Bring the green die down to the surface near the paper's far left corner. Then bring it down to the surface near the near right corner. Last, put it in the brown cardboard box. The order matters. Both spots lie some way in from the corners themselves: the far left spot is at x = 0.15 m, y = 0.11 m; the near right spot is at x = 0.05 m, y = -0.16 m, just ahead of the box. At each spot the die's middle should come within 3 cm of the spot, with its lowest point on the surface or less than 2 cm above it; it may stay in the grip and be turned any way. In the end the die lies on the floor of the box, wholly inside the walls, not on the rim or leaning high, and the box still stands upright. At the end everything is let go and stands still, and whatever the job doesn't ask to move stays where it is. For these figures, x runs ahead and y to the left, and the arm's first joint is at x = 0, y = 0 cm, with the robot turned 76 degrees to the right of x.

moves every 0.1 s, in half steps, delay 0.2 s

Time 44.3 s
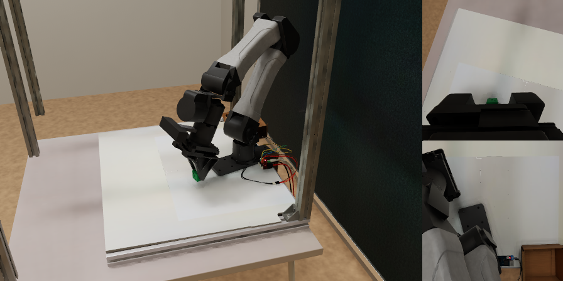C531 R491661473464591479449499586022

R497504482496506504490
R499510488
R505514492
R506516494
R506516494500502500490
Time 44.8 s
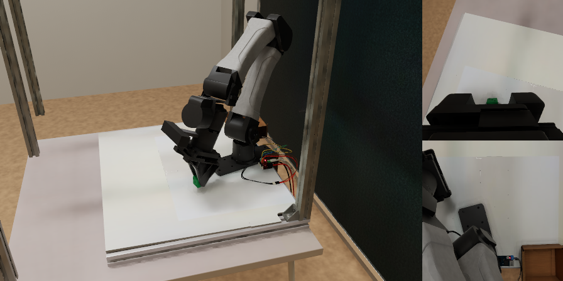C531 R491662469461590478450500587022

R504514494
R502508496
hold
hold
hold
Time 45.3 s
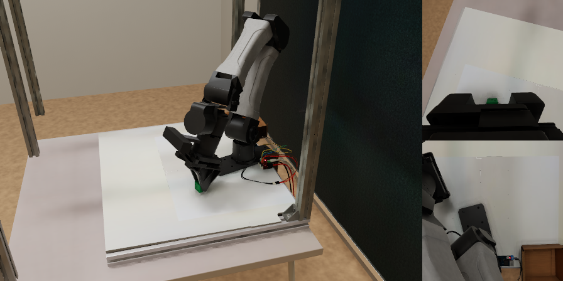C531 R492664468462590478450500586022

R496482506498514500490
R489466513498524500490
R472452528496534502490
R450434528489542507490
R441438540489546511490
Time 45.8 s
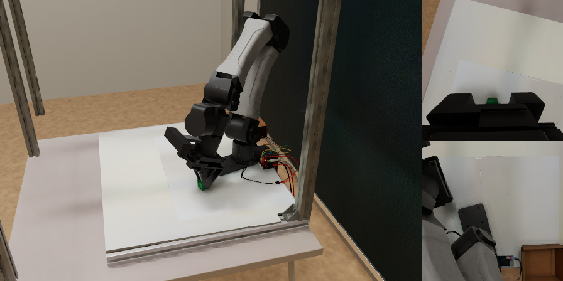C531 R493664472464592485457498590022

R444450550491546509490
R453464561493544508490
R457470565495542508490
R465472566495538508490
R473476570496536506490
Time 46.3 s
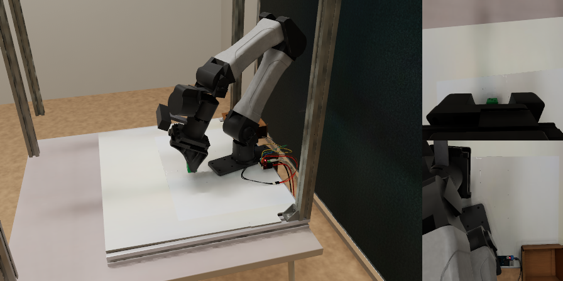C531 R483658487457590499495499600022

R481480571496534504490
R487482571496534504490
R497486572496532502490
R503486572496532502490
R509488571498532502490
